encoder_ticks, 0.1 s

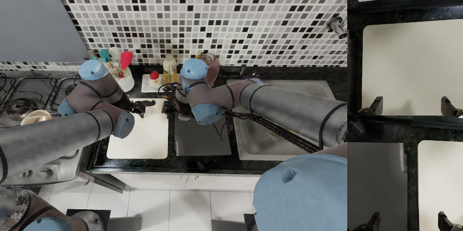R joints 108 -73 114 -134 -81 19, 450 0 107, 0 16 -99, 1 99 16, 87. L joints 64 -81 127 -141 -100 -27, 450 201 103, 0 -20 -98, -1 98 -20, 88. Camera 72 1 806, 49 2 -87, 2 -100 -1
3279,1217,3348,526,1127,2268,87,2771,1129,3497,440,906,1741,88

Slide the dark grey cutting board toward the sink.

3266,1200,3355,540,1127,2255,88,2760,1119,3490,453,904,1727,88
